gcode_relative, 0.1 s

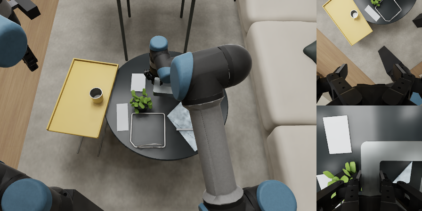R 626 -19 138, -1 1 -100, -9 -100 -1, 28. L 334 347 703, 0 2 -100, -69 -73 -1, 85. Camera -114 -2 1284, 47 -2 -88, 0 -100 2

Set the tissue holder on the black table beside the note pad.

T1 G91 G1 X19.3 Y-5.6 Z-7.1 A0.0 B0.0 C0.0 S0.0
